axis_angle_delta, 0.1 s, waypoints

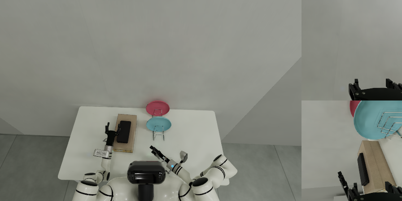R 292 -47 176, 67 72 -17, -8 -16 -98, 67. L 448 217 238, 90 -18 39, -20 -98 2, 67. Camera -83 -3 1300, 57 -3 -82, -2 -100 2

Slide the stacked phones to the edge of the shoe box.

right position: -1.1 -0.2 -0.4; rotation: -0.01 0.99 0.14 3.3
